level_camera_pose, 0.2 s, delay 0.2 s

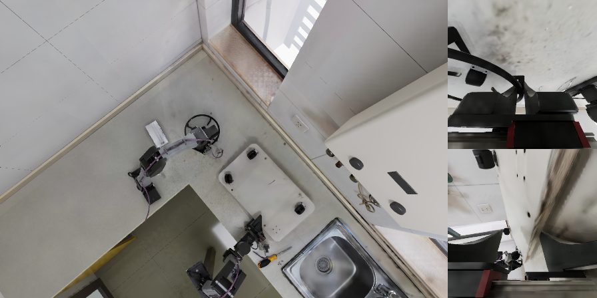R 184 1433 -141, 72 21 67, -13 98 -16, 87. L -160 1428 251, -6 99 -8, -43 -10 -90, 13. Camera 1491, 0 99 16, 100 0 0
R546858215572521567487598484087 L460857313494599492457490410013

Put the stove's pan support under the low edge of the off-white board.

R547849215573511568493599492087 L462850315499600499457499410000
